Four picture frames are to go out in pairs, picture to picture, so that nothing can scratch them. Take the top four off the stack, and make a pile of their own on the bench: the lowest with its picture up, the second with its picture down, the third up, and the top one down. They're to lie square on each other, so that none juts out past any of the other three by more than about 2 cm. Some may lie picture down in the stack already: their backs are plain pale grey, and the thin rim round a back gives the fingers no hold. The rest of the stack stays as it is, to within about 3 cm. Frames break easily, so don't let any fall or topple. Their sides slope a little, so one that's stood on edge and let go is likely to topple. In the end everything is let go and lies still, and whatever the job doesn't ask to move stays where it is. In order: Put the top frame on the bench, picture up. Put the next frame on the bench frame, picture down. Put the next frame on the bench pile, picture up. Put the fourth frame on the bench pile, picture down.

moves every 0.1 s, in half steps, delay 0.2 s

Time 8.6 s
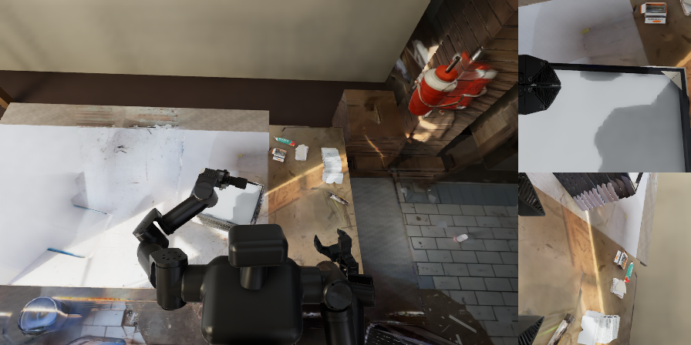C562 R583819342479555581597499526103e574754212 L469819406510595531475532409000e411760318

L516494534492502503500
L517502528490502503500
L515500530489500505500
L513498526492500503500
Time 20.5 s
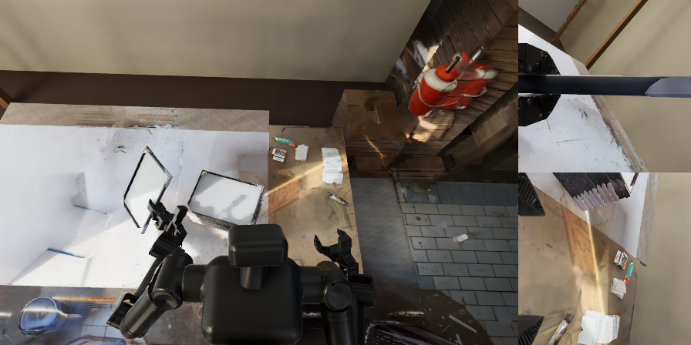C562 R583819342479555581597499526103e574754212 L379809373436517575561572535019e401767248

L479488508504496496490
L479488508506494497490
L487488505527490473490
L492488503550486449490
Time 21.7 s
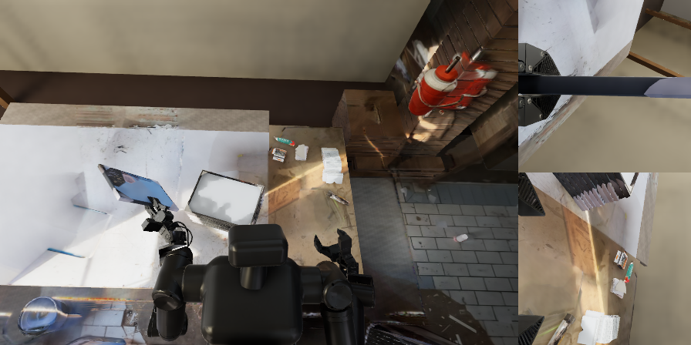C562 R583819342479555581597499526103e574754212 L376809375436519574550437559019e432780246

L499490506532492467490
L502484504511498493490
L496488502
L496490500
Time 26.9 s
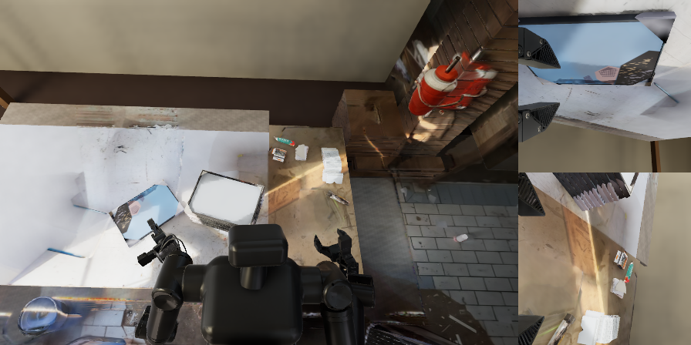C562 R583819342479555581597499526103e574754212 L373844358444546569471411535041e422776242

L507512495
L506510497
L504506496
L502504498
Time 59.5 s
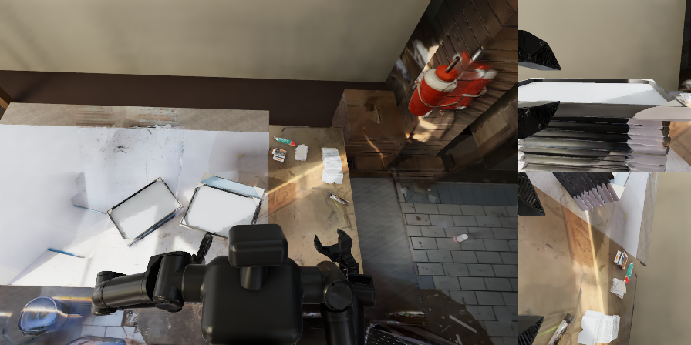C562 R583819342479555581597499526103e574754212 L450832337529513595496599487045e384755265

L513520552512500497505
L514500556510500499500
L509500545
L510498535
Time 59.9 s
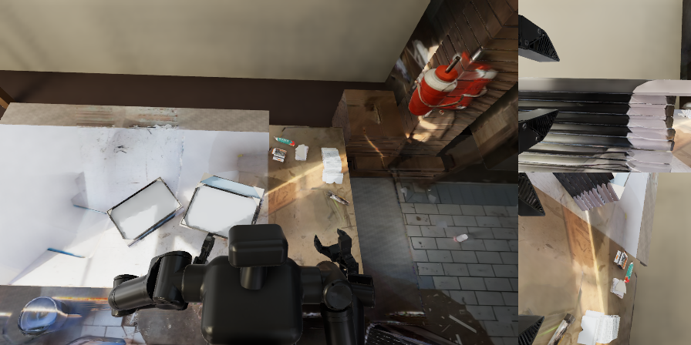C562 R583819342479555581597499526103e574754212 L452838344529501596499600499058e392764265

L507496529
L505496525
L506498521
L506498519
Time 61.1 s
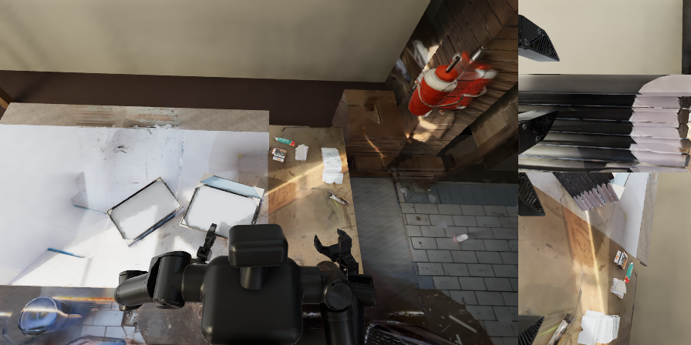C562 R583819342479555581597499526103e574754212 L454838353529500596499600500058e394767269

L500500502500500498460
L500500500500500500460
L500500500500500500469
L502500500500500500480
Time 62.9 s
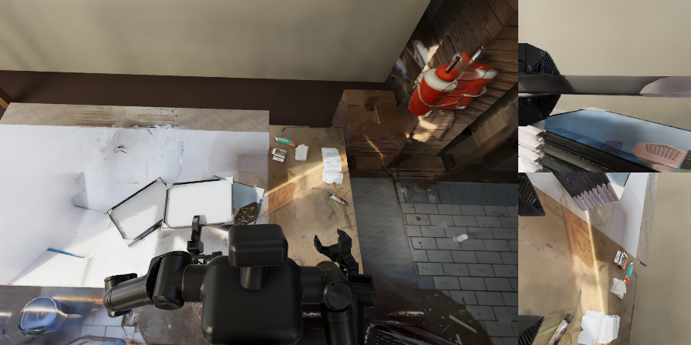C562 R583819342479555581597499526103e574754212 L431822360489502599516599499019e388761264

L431472523508468483490e515510475
L452478517505478489490e512508479
L452482515505480487490
L440482518506478483490
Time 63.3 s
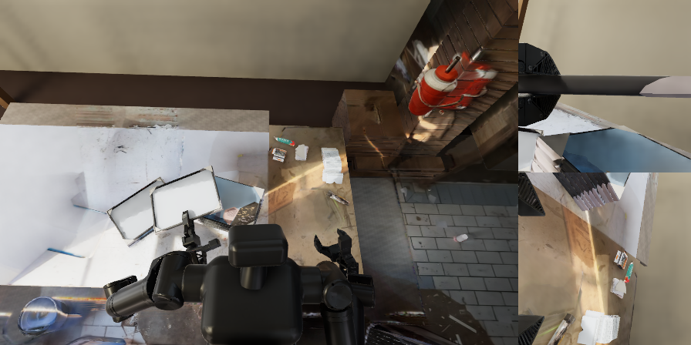C562 R583819342479555581597499526103e574754212 L418818364469503595526596506019e390762261

L442476520507480487490
L442476518508480485490
L436480519508478479490
L442478520508482485490
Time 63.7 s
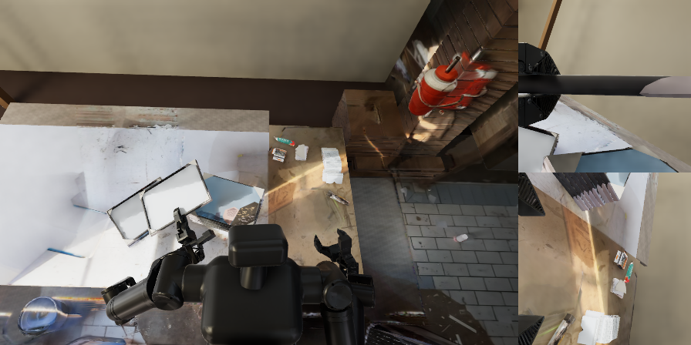C562 R583819342479555581597499526103e574754212 L409817366458506591535593511019e391762259

L440478520508482485490
L433482521508480479490e505502487
L440480520510482483490e507504487
L438484515510482483490
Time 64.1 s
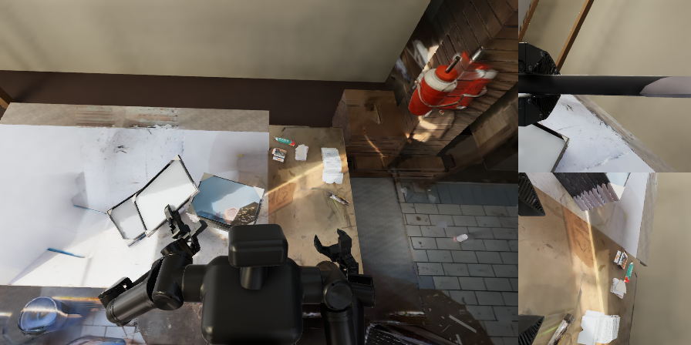C562 R583819342479555581597499526103e574754212 L396815370446510584548585520019e391762258

L438488515508484481490
L438482517508484485490
L463486510507490493490
L471490509507492495490
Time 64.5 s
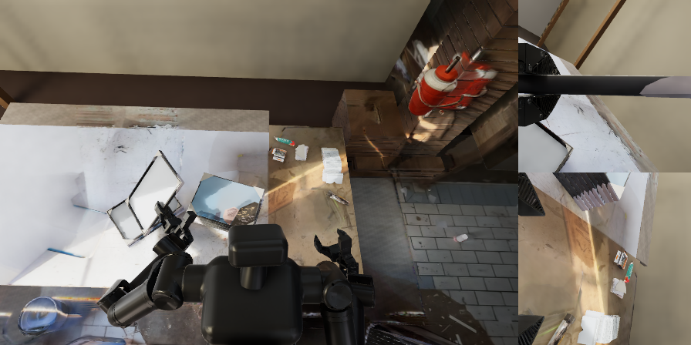C562 R583819342479555581597499526103e574754212 L386814373440514579555578528019e391762257

L471492511505492492490
L466488512507492493490
L473484511507494493490
L477488508505494494490
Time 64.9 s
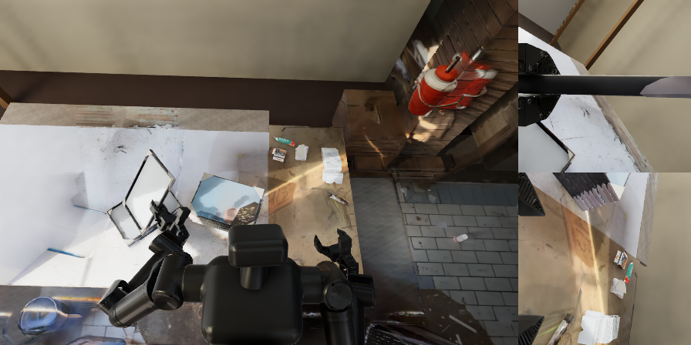C562 R583819342479555581597499526103e574754212 L380814375436516575559573534019e392762257

L481488506504496496490
L483490506504496496490
L481490506504496496490
L481490508504494496490
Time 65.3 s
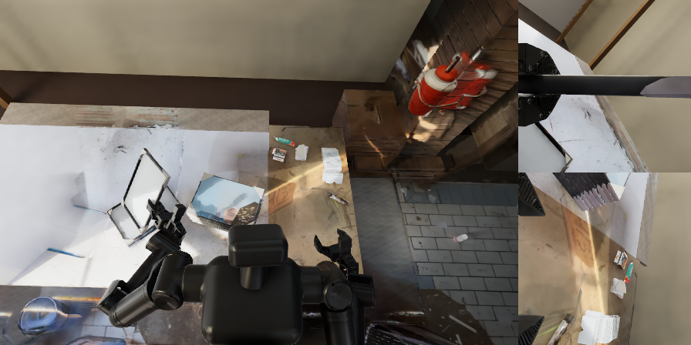C562 R583819342479555581597499526103e574754212 L376813376435518574561570537019e392762257

L485490506e508506499
L491490505527492475490
L494490501550486449490
L491498493564480430490
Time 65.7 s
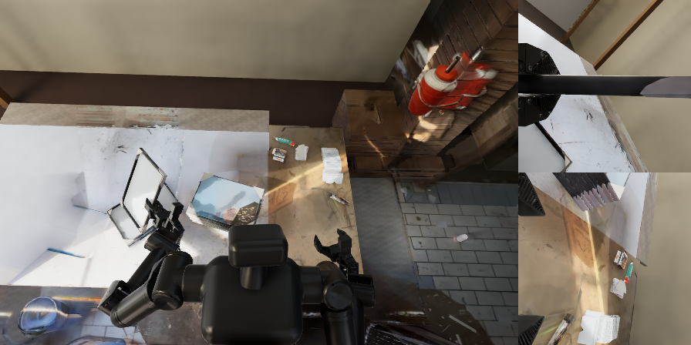C562 R583819342479555581597499526103e574754212 L375813377434519573564565541019e394764256

L491502491571478421490
L491502491573476419490
L491500493575474418490e613556498
L494496497575476418490e606548509
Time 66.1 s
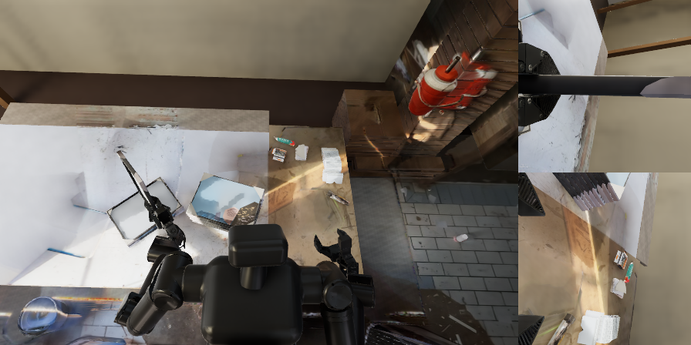C562 R583819342479555581597499526103e574754212 L375813377435518574574492567019e410773250

L494496497575476418490
L496494500568478427490
L498490502561480436490
L498486502536488466490e509506511
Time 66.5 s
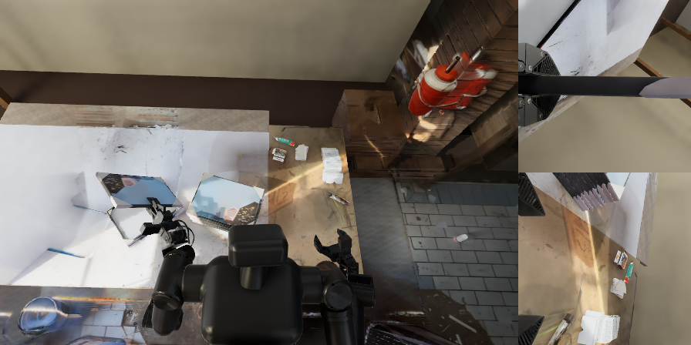C562 R583819342479555581597499526103e574754212 L374814376435519573544431557019e425780251

L498484502511496491490e485498506
L499488506
L500492504
L498492502
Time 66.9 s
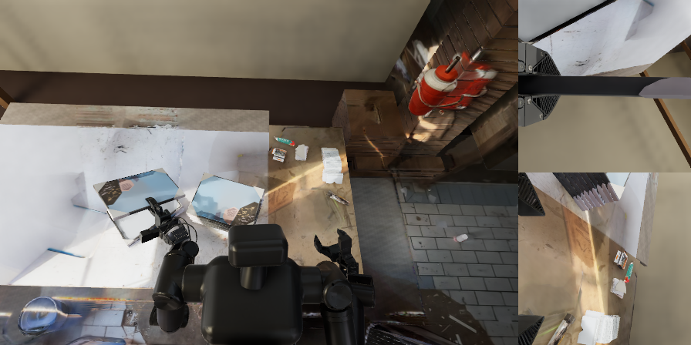C562 R583819342479555581597499526103e574754212 L374813376434519572523413543019e430782252

L498492502
L498492502
L498492502
L498496502
L500498500
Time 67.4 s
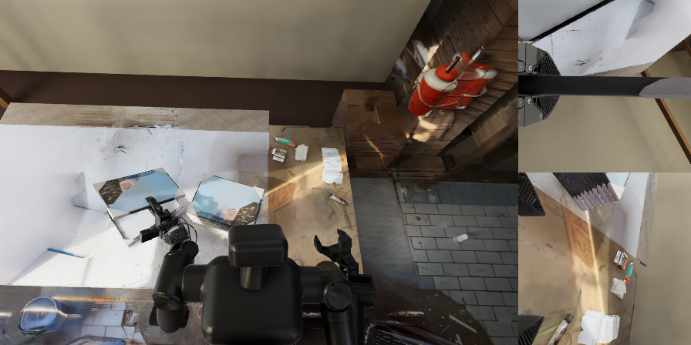C562 R583819342479555581597499526103e574754212 L374813376434518573523413543019e430782252

hold
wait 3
L482514502504498484490
L463526504505496468490
L451528507506494462490e457492507
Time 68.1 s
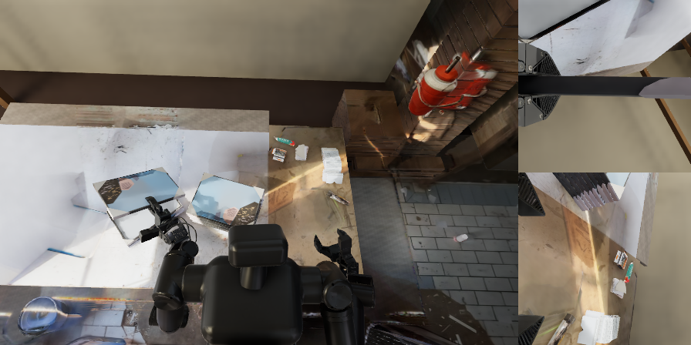C562 R583819342479555581597499526103e574754212 L373814377435521573519411542019e428781253

L449526509506494462490e451490511
L451536511504494464490
L451542509504492464490
L457556505503492470490
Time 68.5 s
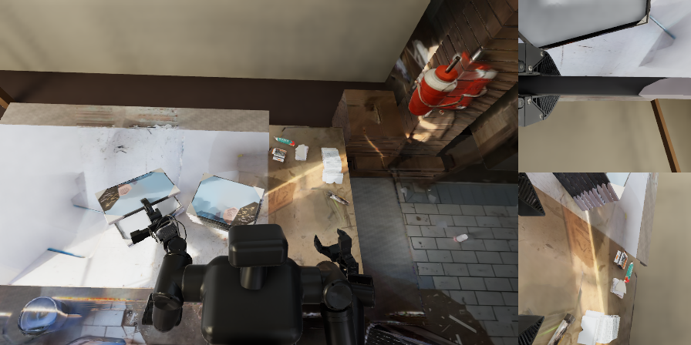C562 R583819342479555581597499526103e574754212 L364822378439536571491408539019e423780254

L465562504502492478490
L473566505502494480490
L485568504501496488490e487500527
L492570503e489500527
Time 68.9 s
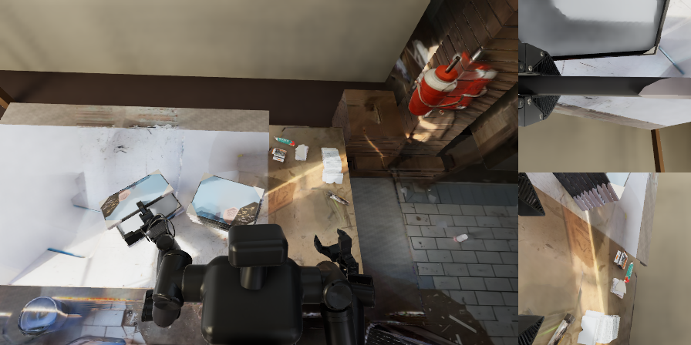C562 R583819342479555581597499526103e574754212 L357833378443545569474411537019e421781258

L502556504
L506544505498502498504
L504540504
L513550493500500498526
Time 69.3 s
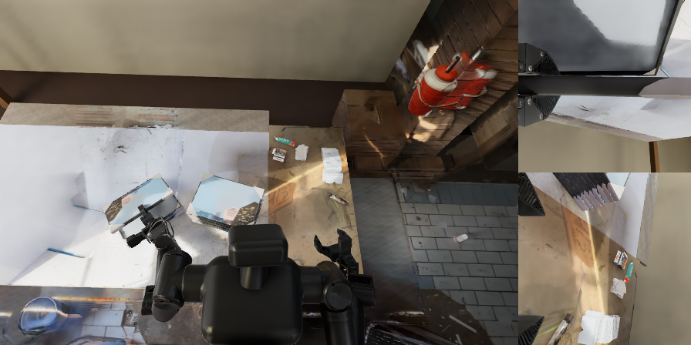C562 R583819342479555581597499526103e574754212 L355845378443547568471412536019e421781263

L522556482500500498526
L533564471498502498532
L536570464498502498519
L525550473498500496511e498500496
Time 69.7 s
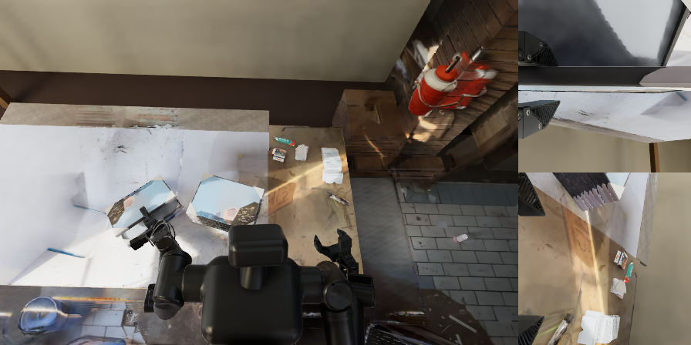C562 R583819342479555581597499526103e574754212 L358854376443545568472411535044e422782264

L525548473e496498498
L525546475
L539544458
L546530447
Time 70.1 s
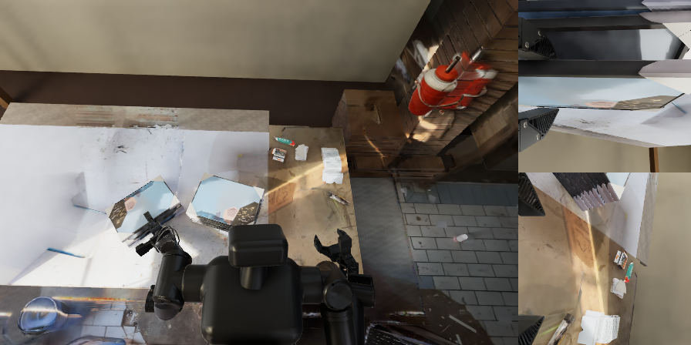C562 R583819342479555581597499526103e574754212 L361861372443545568471411535055e423782263

L546486447
L544456448
L534424461e482474422
L524410468e470468428
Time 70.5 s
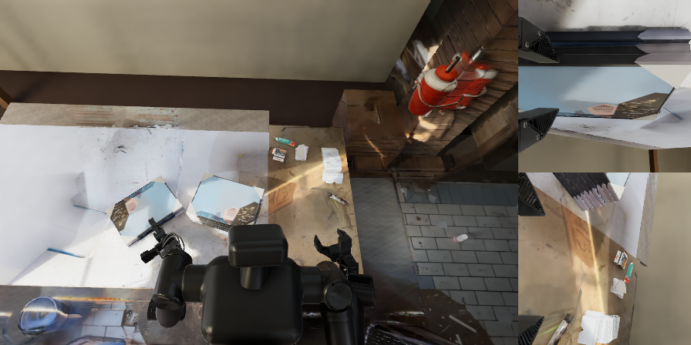C562 R583819342479555581597499526103e574754212 L369859363443545568471411535055e426781254

L518394486498504500485
L513394487498502500485
L511442491498502498488
L507488493
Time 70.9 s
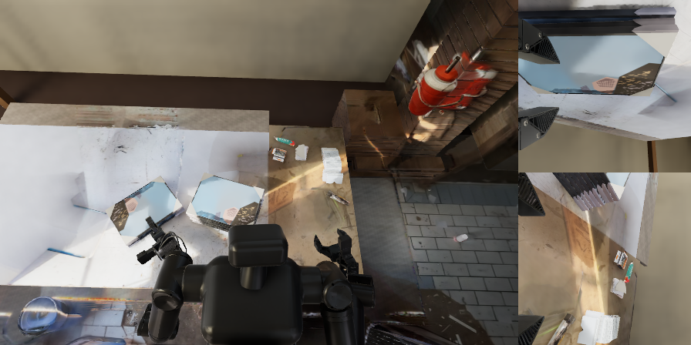C562 R583819342479555581597499526103e574754212 L371837359443546568471411535045e422776243

L503512492
L505510494
L504510496
L504510496
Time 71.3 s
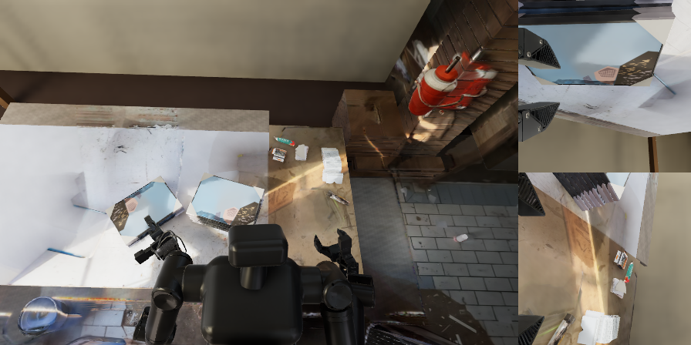C562 R583819342479555581597499526103e574754212 L372834359443546568471411535041e421775241

L502508496
L502506498
L502504498
hold
hold
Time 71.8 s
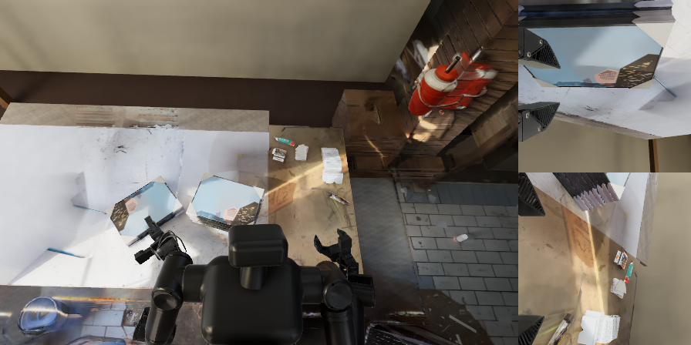C562 R583819342479555581597499526103e574754212 L372835359443547568470412536041e420774241

hold
L502500500482516522500
L500500500463532546500
L498502500447544563500
L500504500440550570500
L500500502440552574500
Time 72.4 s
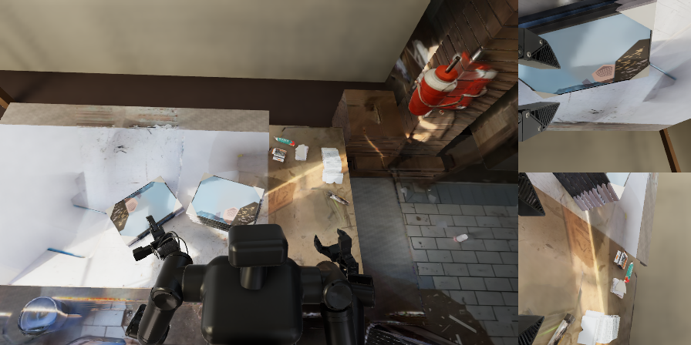C562 R583819342479555581597499526103e574754212 L372836358443547567502419559041e411771243

L500502502440552574500e418450529
L498500504440552572500e424446532
L494498501440552572500
L494496501442552574500
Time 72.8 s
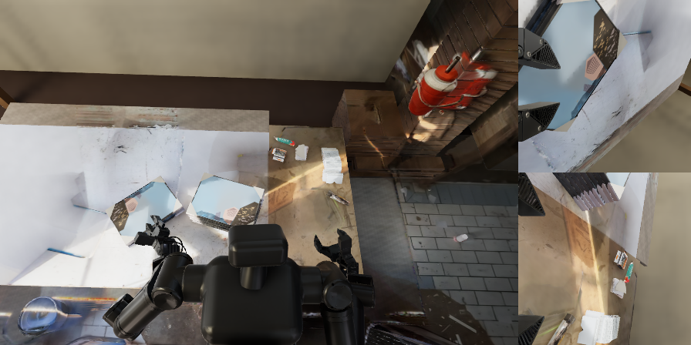C562 R583819342479555581597499526103e574754212 L373836358443548567554459574041e396763248

L498494504442552574500
L499494506447548565500
L499488512456542558500
L521488532472530537495
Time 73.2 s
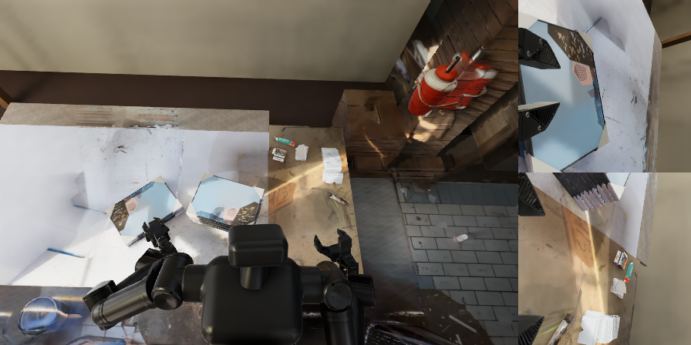C562 R583819342479555581597499526103e574754212 L372837357443548567582525552041e382751257

L542488555486518519495
L553484568493514511500
L541488551497510508500
L541488551495510508495e516528516
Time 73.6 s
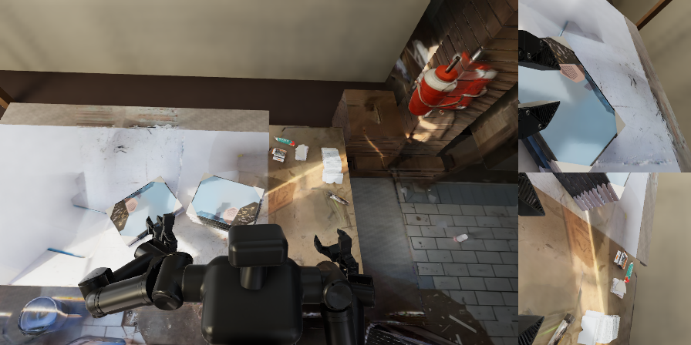C562 R583819342479555581597499526103e574754212 L378836364445548568580555526036e379748266

L547494551491512511495
L557486567493514509500
L543488551495510506500
L543488551495512506494
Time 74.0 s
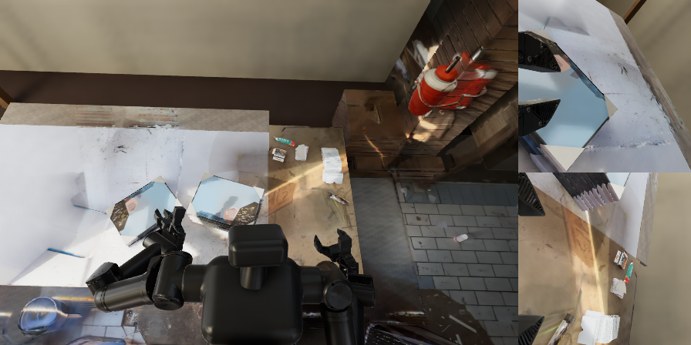C562 R583819342479555581597499526103e574754212 L386836373446549569577562516032e382753270

L549492554491516509494
L558488563491516509500
L541486549495512506500
L543488549495514506495
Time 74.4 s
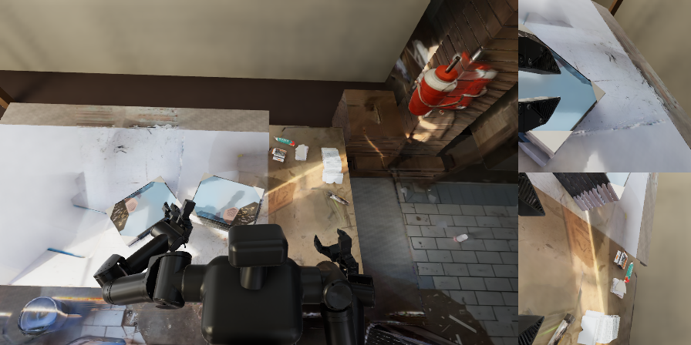C562 R583819342479555581597499526103e574754212 L395835382450550571574568504027e385757277

L551492550491518509495
L562488557491518509500
L543488545495512506500
L548488543493516505495
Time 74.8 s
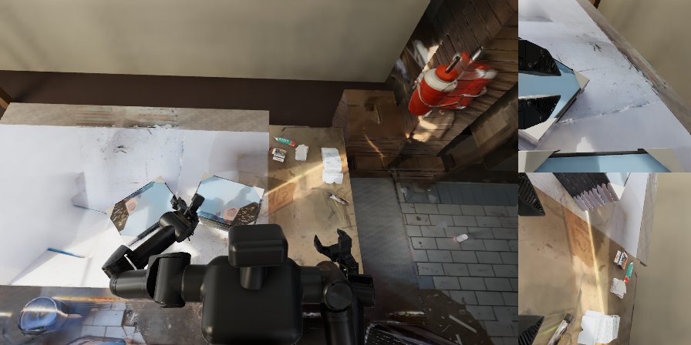C562 R583819342479555581597499526103e574754212 L402834389454552572570571493023e388760284

L554492542489522507495
L557486546491522505500
L555484546489528505495
L559486549485534504500e503482545
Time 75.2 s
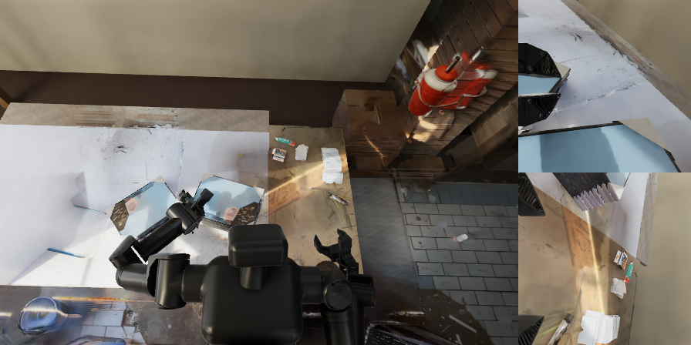C562 R583819342479555581597499526103e574754212 L413833397462556574564573477018e392760293

L553482548486536502494e497472544
L551482546486534502495
L544484539483534504495
L540482541483534504500
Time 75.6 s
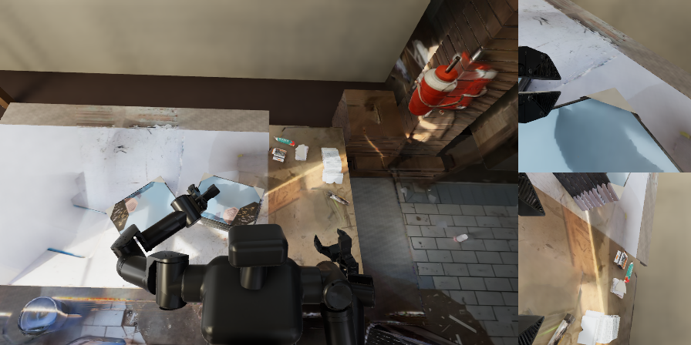C562 R583819342479555581597499526103e574754212 L425833404480565573554570453012e392756301

L536480540483534504500
L534480538483534504500
L536482536483534504500
L537484534481534506500
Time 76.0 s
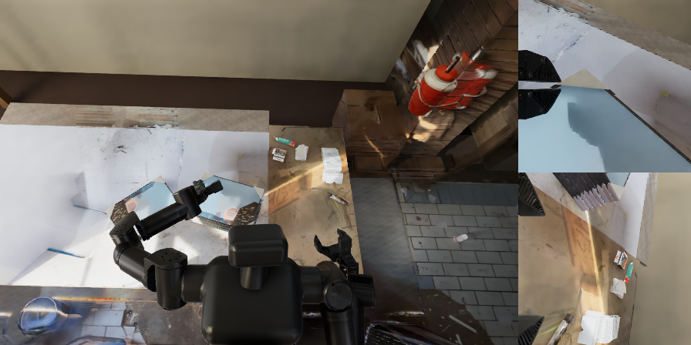C562 R583819342479555581597499526103e574754212 L434832409496575566538562431007e391748310

L541484533481532508500
L549482533481532508500
L557486532481532510493
L559486535481530512493
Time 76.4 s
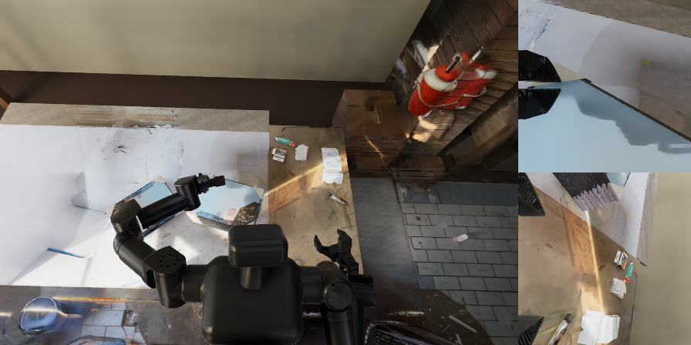C562 R583819342479555581597499526103e574754212 L441832413506584554521552417007e393742318

L569488532479528512500
L573488530481528512500
L556490524487518507500e554496538
L554498522487516507500e561500535
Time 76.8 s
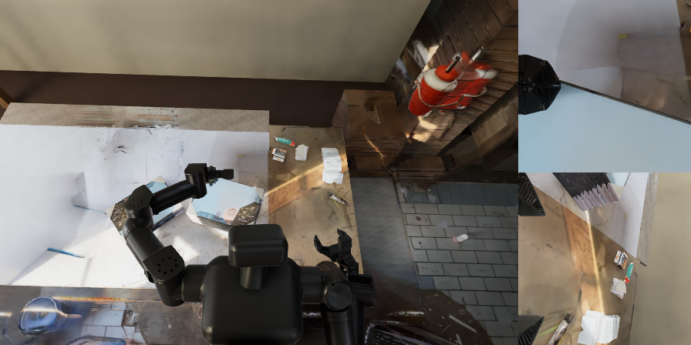C562 R583819342479555581597499526103e574754212 L454831417509593535496536407000e405738330

L559508514485518508500
L565506515485520508500
L555504514489514507500
L541504514491510507500
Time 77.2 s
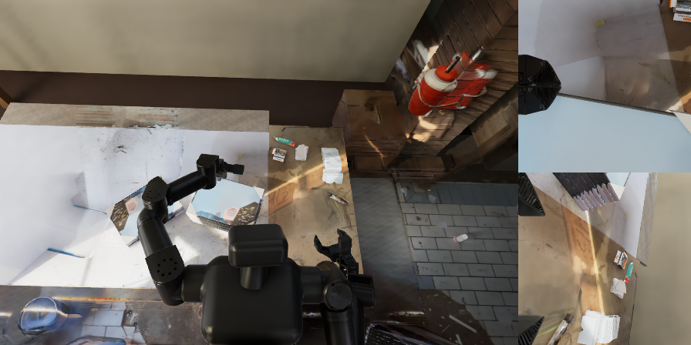C562 R583819342479555581597499526103e574754212 L465832420508597524483525405000e417737337

L535504508491510505500
L527502507494508503500
L521502506496506504500
L518502504498504504500
